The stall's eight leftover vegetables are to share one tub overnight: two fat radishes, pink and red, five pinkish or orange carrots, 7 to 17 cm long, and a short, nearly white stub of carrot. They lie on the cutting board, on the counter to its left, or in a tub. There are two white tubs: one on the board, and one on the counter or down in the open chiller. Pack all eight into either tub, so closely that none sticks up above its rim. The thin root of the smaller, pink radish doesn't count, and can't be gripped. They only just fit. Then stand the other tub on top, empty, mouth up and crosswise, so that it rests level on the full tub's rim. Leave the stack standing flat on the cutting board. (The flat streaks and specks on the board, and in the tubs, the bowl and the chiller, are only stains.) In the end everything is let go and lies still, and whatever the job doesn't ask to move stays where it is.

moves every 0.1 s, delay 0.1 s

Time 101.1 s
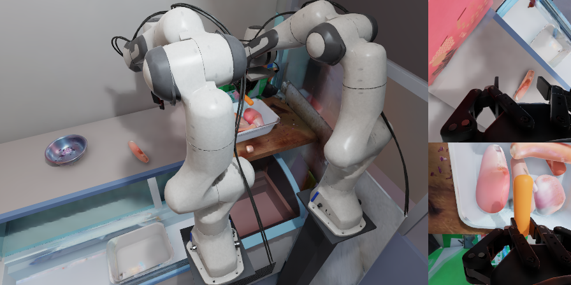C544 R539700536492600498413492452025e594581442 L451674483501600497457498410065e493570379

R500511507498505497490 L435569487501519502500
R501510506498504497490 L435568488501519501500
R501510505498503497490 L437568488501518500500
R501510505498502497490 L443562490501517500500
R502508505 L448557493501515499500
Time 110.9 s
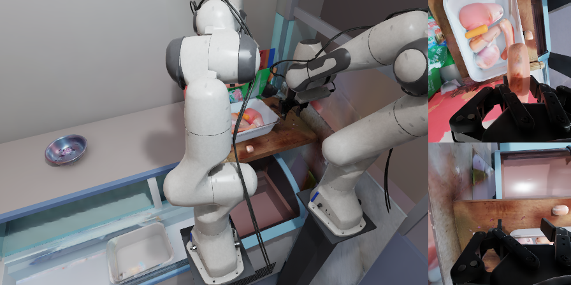C544 R587691484500600500407500464068e628570387 L522664506503599488515488402038e501576397

L527585524499490502490
L522581520499491502490
L520575517500492502490
L516560514501494502490
L512548512501495502490
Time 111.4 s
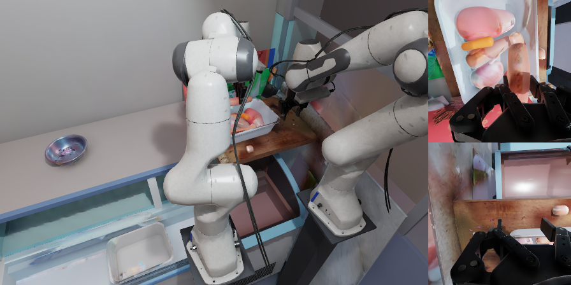C544 R587691484500600500407500464068e628570386 L532691511506599485525484405038e503584410

L506531510501497503490
L502518508502498503490
L500510508502498503490
L500506508502498503490
L500506507502498503490
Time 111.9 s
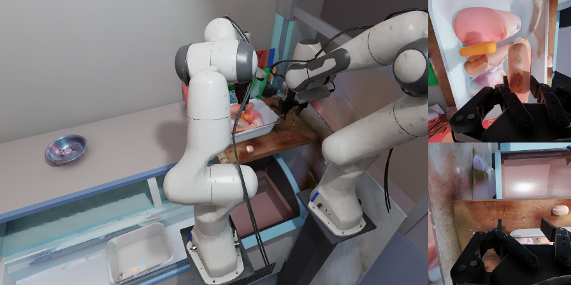C544 R587691484500600500407500464068e628570387 L535699512506599485528484405038e503587414

L500506507502499503490
L500506506
L501505504
L500504503
L500503503
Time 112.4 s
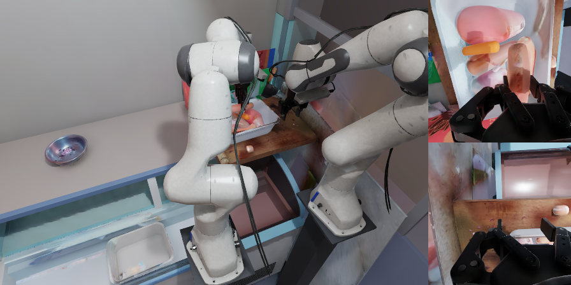C544 R587692484500600500407500464068e628570387 L535700513504599487529486405038e504587415

L500501502
hold
hold
hold
hold
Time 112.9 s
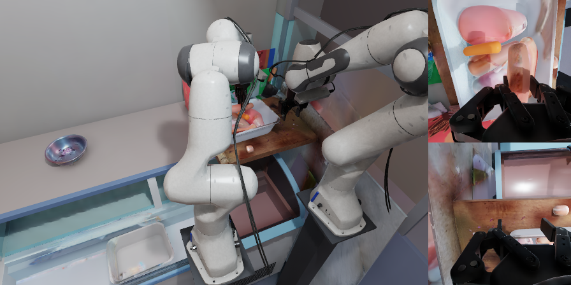C544 R587692484500600500407500464068e627570387 L535701514504599487529487405038e504589416

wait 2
L501508499497500499490
L502517500494499498490
L503529496490499497490
L503537493487499496490
L503539492488499496490
L504537493490499495490
L504530494493499495490
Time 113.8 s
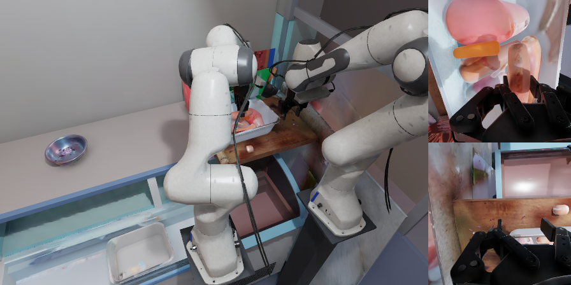C544 R587692484500600500407500464068e627570387 L535712512504598479530478407038e504594422

L504524495495499496490
L503515494497500496490
L503510492498500496490
L503505494499500496490
L503502496500500496490
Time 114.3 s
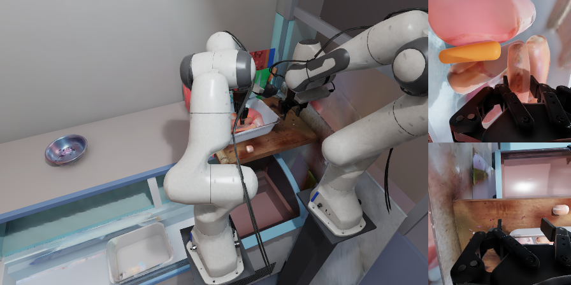C544 R587692484500600500407500464068e627570387 L535721510505596474530473409038e504599426

L503500496500500496514
L502499496500500497511
L502499496500500497511
L502499496500500497505
L501500496500500497500
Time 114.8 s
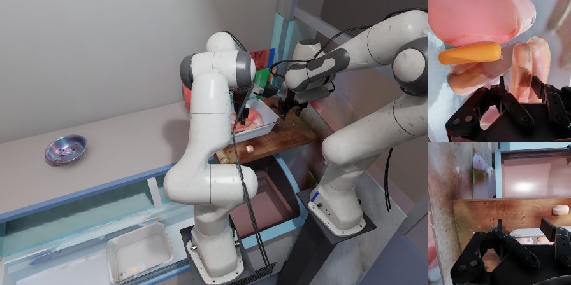C544 R587692484500600500407500464068e627570387 L535722510506596474531473409050e504599426

L500500495
L499499496
L499497496
L499496498
L499497499
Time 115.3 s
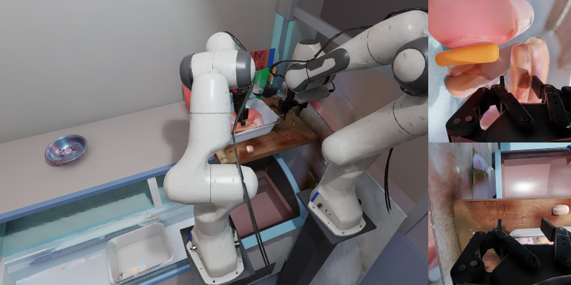C544 R587692484500600500407500464068e627570387 L536722509509596474530472409049e504599426

hold
hold
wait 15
L500488504
L499475507
L498453507
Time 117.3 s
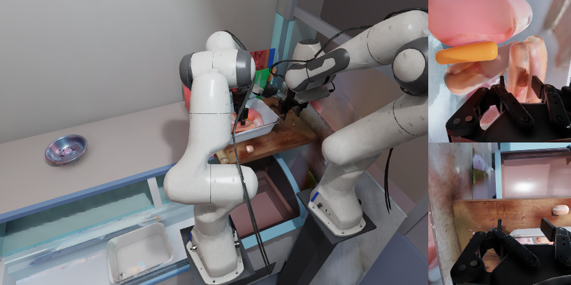C544 R587692484500600500407500464068e627570387 L535721510509596474530473408049e504598425

L497434503
R485507497499501502500 L491416493498502501495
R470513495499502503500 L486406485499504501495
R452522493498503505500 L480403477499505501495
R439528493499505505500 L476404472499506501500
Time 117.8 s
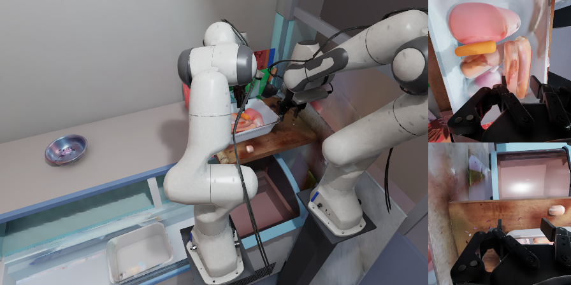C544 R583693483498600498406498465068e627570389 L534699512508597476528475407044e504591419

R433532493499506506500 L470410466500507501500
R432534494499506506500 L465416462500508501500
R438531495499506505500 L454432452501511502500
R445528497499506504500 L444446443501513502500
R456523499499505503500 L435467434502515502500
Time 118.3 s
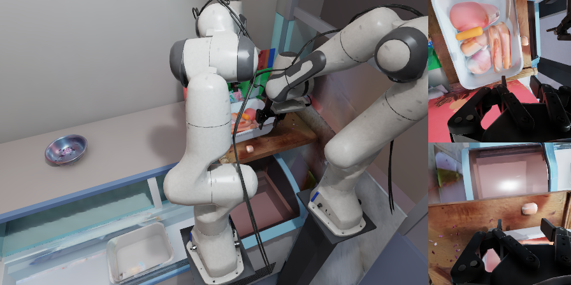C544 R560703478490599496405489470068e619568401 L522668505506597478518478404044e501579403

R464519501500505503500 L429482428503516502500
R477513503501504502500 L427492425504517502500
R487508503501503502500 L427498426505517502500
R494504503502502501500 L428500427506517502500
R497501503 L428501427507518502500
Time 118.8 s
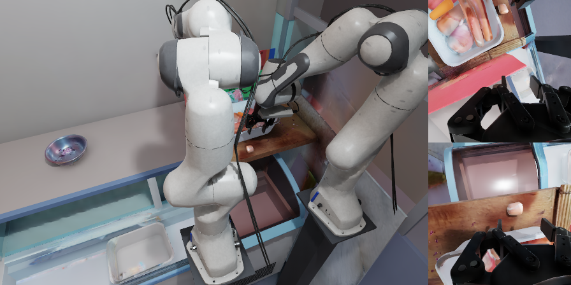C544 R549708477487599494405486473068e612568410 L497661484502598481498481402044e500570380

R498500503 L429506429507518502500
R498500502 L430510430507518502500
L432518432507518502500
L434524434507518502500
R501502499 L437531436507518501500
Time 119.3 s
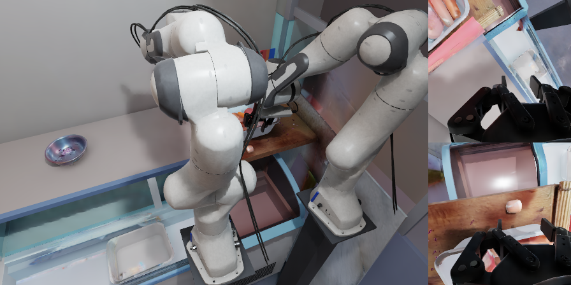C544 R548708478486599496405486473068e612568410 L473664465500599487478488403044e501568360

R502502498 L440534437506518501500
R503502498 L441537439506517500500
R502501499 L442537441505517500500
L443537442505517500500
L443536443505518500500
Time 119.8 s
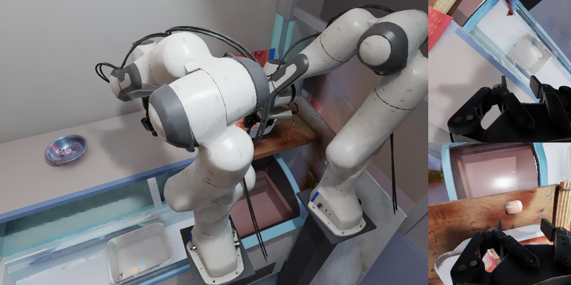C544 R548709477486599496404486474068e612568410 L445678441500600495456496410044e501569347

L444536445505518499500
L444536446505518499500
L443538447504517498500
L441540448503517498500
L440541449501518498500
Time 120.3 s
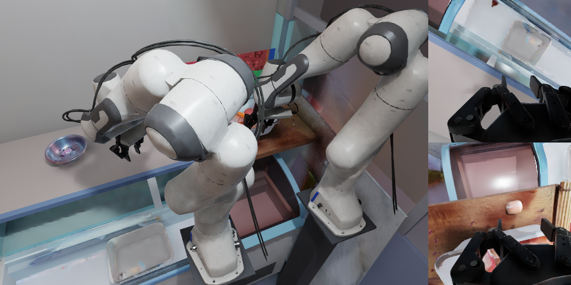C544 R548709477487599496405486474068e612568410 L423691421502600504439504421044e497569346

L439542450501518498500
L437541452501517497500
L435541454500517497500
L433542454499517497500
L431543454497518498500
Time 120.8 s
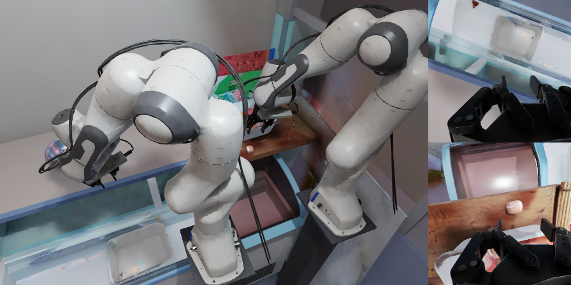C544 R548709478487599496405486474068e612568410 L402705401507599511424512436044e485570358

L430546453496518498500
L432550452495519496500
L442561457496517494500
L451571463497515492500
L467583476499510493500
